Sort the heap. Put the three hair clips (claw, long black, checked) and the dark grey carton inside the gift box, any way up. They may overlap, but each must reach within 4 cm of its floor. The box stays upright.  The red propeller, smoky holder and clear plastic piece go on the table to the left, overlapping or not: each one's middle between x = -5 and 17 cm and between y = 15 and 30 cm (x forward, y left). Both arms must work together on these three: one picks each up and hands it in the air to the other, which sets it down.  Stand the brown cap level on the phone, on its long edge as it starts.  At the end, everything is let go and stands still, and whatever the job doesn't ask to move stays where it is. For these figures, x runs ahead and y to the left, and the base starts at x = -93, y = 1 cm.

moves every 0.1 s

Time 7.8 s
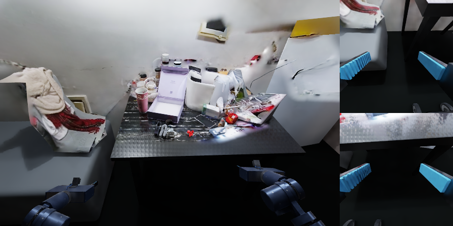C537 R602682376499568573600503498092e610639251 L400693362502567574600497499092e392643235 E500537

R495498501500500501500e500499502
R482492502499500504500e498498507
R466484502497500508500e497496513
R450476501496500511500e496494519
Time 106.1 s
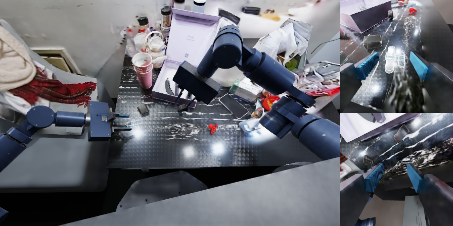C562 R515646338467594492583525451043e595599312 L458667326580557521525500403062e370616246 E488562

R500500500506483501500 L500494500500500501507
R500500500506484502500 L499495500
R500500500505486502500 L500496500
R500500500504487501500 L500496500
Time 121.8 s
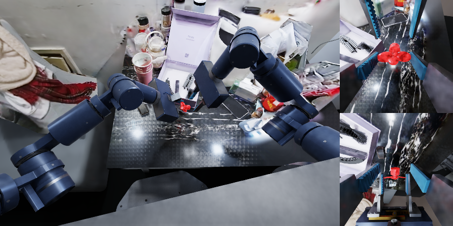C562 R527646337467594491525500403056e600606308 L518650335568571517525499403058e420602270 E488562

hold
hold
hold
L493503501e495503499
L475513504498500498500e484508497
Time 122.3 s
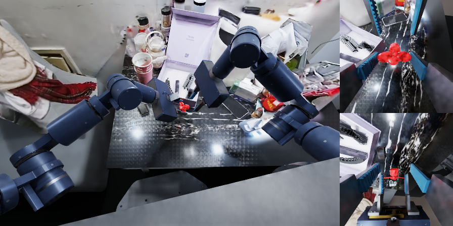C562 R527646337467594491525500403056e600606308 L516651336569570517525499403058e418603269 E488562

L453523508496499497500e470514495
L434527511496498495500e458517491
L421525514498497494500e450518487
L414520515501495493500e448515484
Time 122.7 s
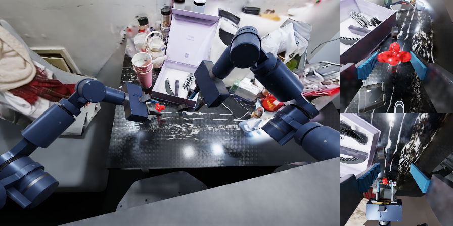C562 R527646337467594491525500403056e600606308 L486661341574565517527495404058e401609265 E488562

L414511515503495493500e449512481
L420505513504495495500e456507483
L436499511505495496500e465504485
L461498506504497498500e479502490
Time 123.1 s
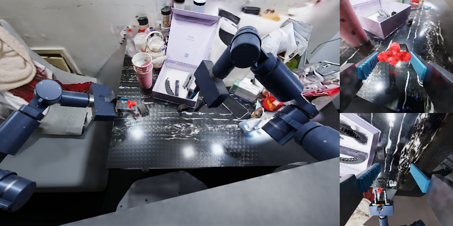C562 R527646337467594491525500403056e600606308 L456663347577558527533500406058e384612258 E488562

L486499502e493501496
L498501500
hold
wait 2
L500505499
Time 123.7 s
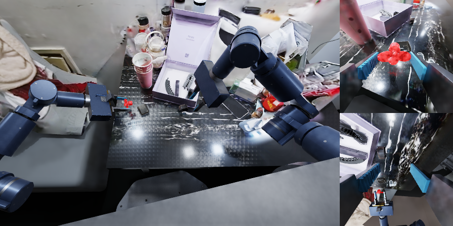C562 R527646337467594491525500403056e600606308 L454663347577557527533501406058e383612258 E488562

L500512499
L500509500
L500508500
L501512500
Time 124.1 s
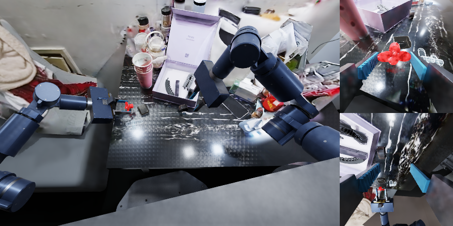C562 R527646337467594491525500403056e600606308 L454668346577558527532500405058e384613258 E488562

L501508500
L500508501
L500512500
L500509500
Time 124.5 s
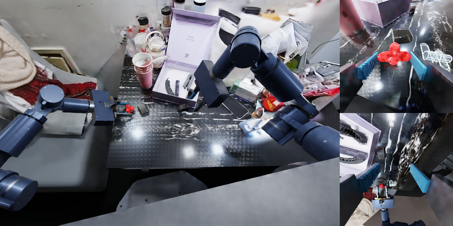C562 R527646337467594491525500403056e600606308 L454673346577558526532500405058e385613258 E488562

L500505501
L500504501
L501502500500500500514
L501500500499500500512
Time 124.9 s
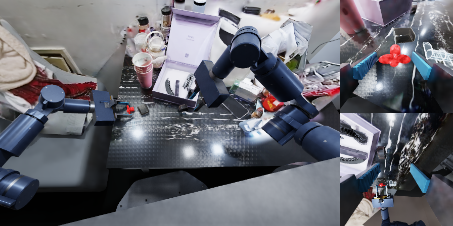C562 R527646337467594491525500403056e600606308 L454674347577557527533500406068e386612259 E488562

hold
hold
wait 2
L500494500
L500488500
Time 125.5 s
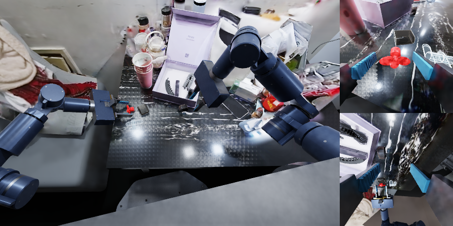C562 R527646337467594491525500403056e600606308 L454672347577557527533499406070e386612259 E488562

L499490500
L499490500
L499487500
L500490500
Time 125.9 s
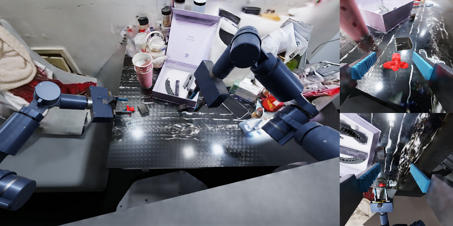C562 R527646337467594491525500403056e600606308 L454667347577557527533500406070e384612258 E488562

L500490499
L500487499
L499490500
L499490500
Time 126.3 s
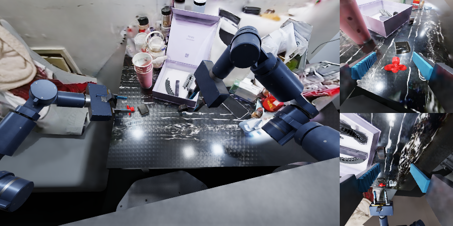C562 R527646337467594491525500403056e600606308 L454662347577557527533499406070e382612258 E488562

L500487500
L500490500
L499496500
hold
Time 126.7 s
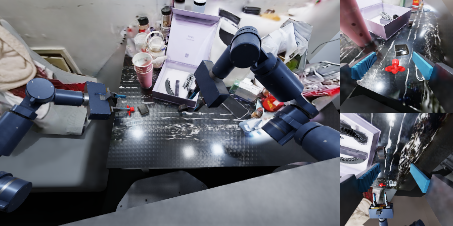C562 R527646337467594491525500403056e600606308 L454659346577557527533499406070e382612258 E488562

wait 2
R500500500502498499500e499499501
R498503501505493498500e499498501
R496506503508487497500e498497503
R495508505512481496500e497495504
